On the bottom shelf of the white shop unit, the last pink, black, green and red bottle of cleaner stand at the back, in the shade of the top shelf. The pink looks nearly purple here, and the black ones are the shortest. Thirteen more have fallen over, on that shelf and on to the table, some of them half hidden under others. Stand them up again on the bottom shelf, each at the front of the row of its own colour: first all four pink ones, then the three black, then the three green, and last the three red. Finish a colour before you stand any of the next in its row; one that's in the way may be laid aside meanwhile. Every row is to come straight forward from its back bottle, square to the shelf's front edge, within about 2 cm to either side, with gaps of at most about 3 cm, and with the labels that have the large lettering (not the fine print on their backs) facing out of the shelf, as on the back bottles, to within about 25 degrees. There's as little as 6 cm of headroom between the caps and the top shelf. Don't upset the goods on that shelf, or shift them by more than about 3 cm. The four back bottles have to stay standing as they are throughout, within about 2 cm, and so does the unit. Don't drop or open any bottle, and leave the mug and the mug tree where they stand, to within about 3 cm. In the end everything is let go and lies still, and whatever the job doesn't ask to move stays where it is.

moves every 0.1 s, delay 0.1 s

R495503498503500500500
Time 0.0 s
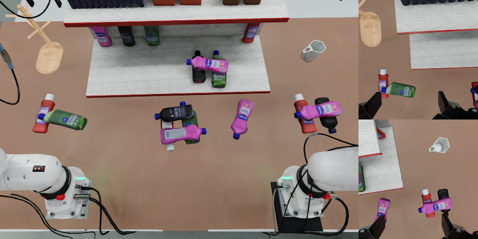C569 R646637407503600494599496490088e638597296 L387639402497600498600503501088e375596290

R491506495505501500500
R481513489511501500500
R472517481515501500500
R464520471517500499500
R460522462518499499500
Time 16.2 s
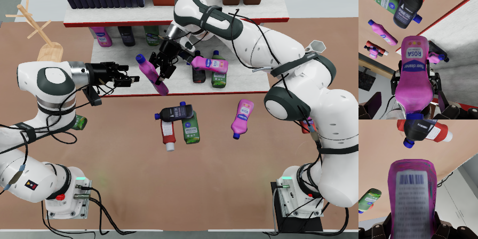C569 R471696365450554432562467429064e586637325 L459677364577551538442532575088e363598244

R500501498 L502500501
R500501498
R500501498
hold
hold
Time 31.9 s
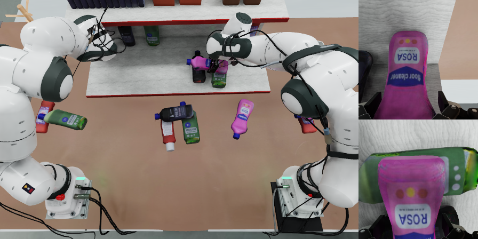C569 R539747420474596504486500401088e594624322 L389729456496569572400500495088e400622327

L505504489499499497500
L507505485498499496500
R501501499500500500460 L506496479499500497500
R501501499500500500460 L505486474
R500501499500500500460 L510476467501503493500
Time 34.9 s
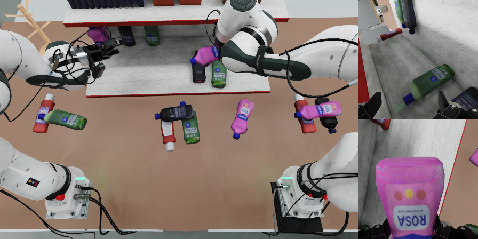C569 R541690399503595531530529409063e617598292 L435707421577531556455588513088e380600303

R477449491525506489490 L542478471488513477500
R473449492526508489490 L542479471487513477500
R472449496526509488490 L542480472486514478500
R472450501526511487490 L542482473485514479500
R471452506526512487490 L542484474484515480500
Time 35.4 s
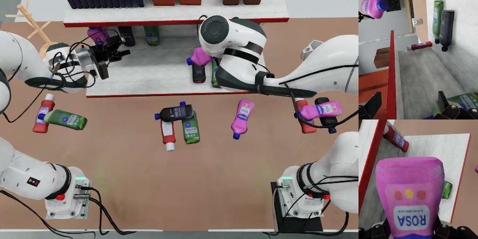C569 R536679391522582553529546416063e616597288 L449696414589513543483598506088e381601303

R469456510526513487490 L542485475484515480500
R467460512526514486490 L542486477483515481500
R466462512526515486490 L542485479483516482500
R466462511526515485490 L542485481483516483500
R467462510525516485490 L542484483482516484500
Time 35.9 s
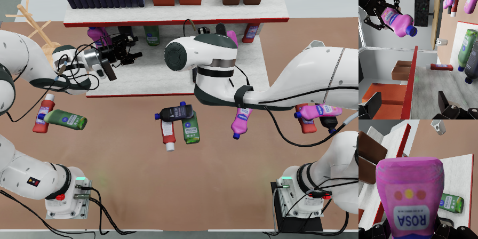C569 R532669389545562564525560424063e604602287 L462687406596497529506599490088e382602305

R469462509525516485490 L542484483482516484500
R471461507525516485490 L542483483482516485500
R472460506525516485490 L543482483482516486500
R475465507521511489490 L543482484481516487500
R476471508517506493490 L543481485481516487500
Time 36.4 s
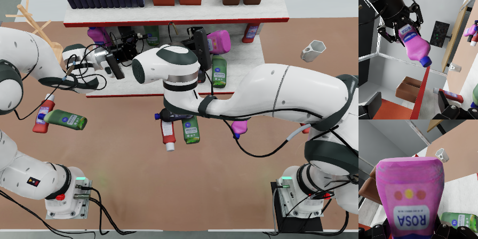C569 R529663388568540562523568431063e586612288 L476679399598484515520593470088e385604308

R480475508513502497490 L544481486481515488500
R485475508511500498490 L544481486481515489500e509511517
R488475506510500499490e487511491 L534489490485511492500e507510515
R488476505509499499490e488510489 L531489492486511493500
R488481503508499499490 L527491496486510493500
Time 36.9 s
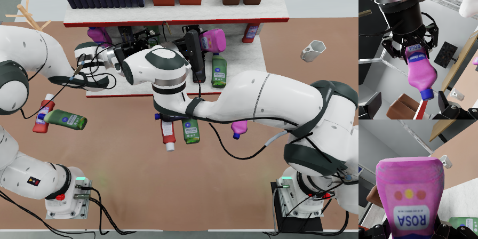C569 R527660389570535562522572434063e580618288 L488672394597475506524585452088e387605310

R487490501505498499490 L526491497486509494500
R490498502 L521494499489508495500
R496501504 L520496499492506496500
R501501506 L518498501494505497500
R503500505 L519499501495504497500
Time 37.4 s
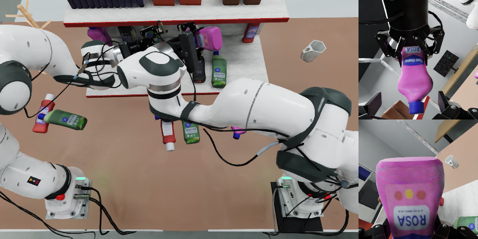C569 R523657389570530565524576439063e577620285 L494668393596472502524579443088e388606311

R503499503e499500493 L519500500495503498500
Re499500491 L519501500495503498500
R501502498 L519502500495503499500e502508511
R500505494 L520503501496503499500e502508512
R500508494 L518502502496503499500
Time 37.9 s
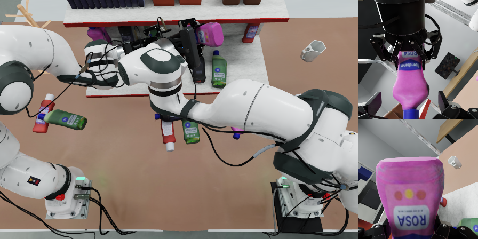C569 R523655391570529565525576440063e576621284 L498666392595470502525578442088e389607312

R502507497 L513503504496503499500
R503504500 L509504504496502499500
R503501502 L508505504496502500500
R502500502 L507505503496502500500
L507505503496502499500
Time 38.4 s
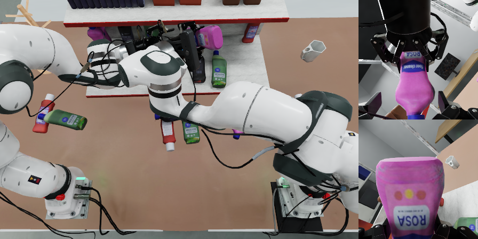C569 R524657390570530565524575439063e576621283 L500665392595470501525578442088e389607313

L507505502496502499500
L507505502496502499500
L505504503497502500500
L503502502
hold
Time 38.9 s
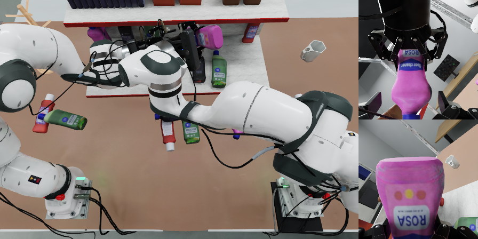C569 R523657390570530565524575439063e576621283 L502667393595469501525575439088e390608314

hold
L499499498
L499499497
L499500497
L499500497
L499500497
L499499497
L499499497
L503497498
L507494499501500500500
L515491499
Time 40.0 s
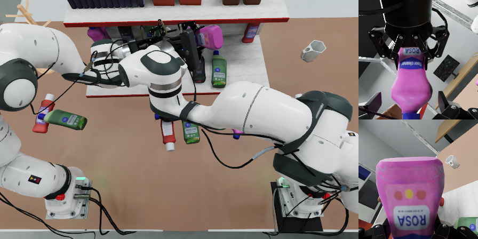C569 R523657390570530565524575439063e576621283 L503667393595469500524575438088e390609315

L522489499501500499500
L526489499
Re497502492 L527489501500499498500
Re496503491 L526491503
L525493504499498497500e505507508
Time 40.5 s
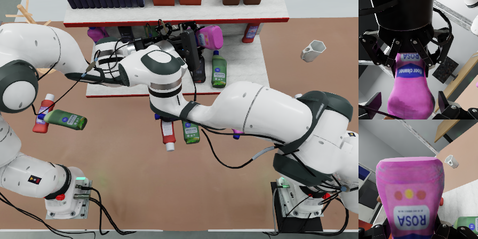C569 R524657390570531565523575438063e576621282 L509663392595470498523576439088e391609315

R498497499 L523495505499498497500e504508510
R497499499 L521496507499498496500
R497500501 L516497510500497496500
R498500502e492509492 L513499512500497496500
R498500502e492509492 L511500511500497497500
